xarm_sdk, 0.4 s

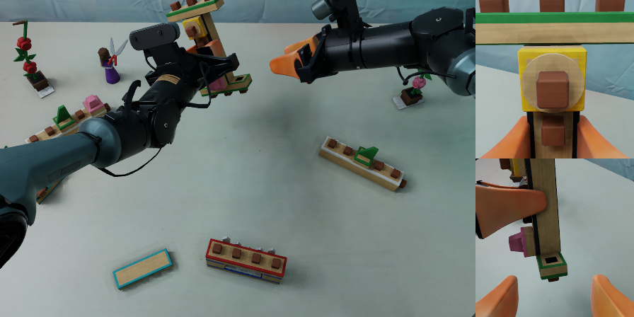R 445 -104 211, 34 78 -53, 78 -55 -31, 53. L 486 29 186, 89 -34 -30, -18 -87 45, 31. Camera -11 -3 706, 48 -3 -88, -2 -100 2
right.set_servo_cartesian([445.0, -103.9, 210.7, -149.9, -52.0, 30.3])
right.set_gripper_position(447)
left.set_servo_cartesian([486.3, 29.1, 185.6, 123.6, -57.2, 40.1])
left.set_gripper_position(267)

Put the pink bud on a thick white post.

right.set_servo_cartesian([439.3, -110.5, 231.6, -142.3, -48.4, 16.2])
right.set_gripper_position(455)
left.set_servo_cartesian([485.2, 37.5, 184.2, 115.7, -43.5, 52.5])
left.set_gripper_position(0)
